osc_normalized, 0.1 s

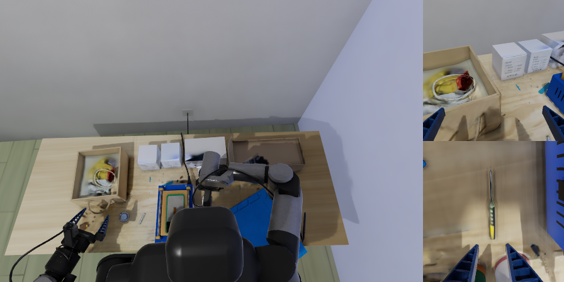R 351 -52 71, -1 1 -100, 16 99 0, 29. L 242 421 196, 91 -34 -25, -34 -94 3, 101. Camera 32 -46 1205, 45 -3 -89, -7 -100 -1

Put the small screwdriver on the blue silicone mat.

[-0.003, 0.001, -0.001, 0.004, 0.002, -0.001, 0.44, 0.000, 0.000, 0.000, 0.000, 0.000, 0.000, -1.00]
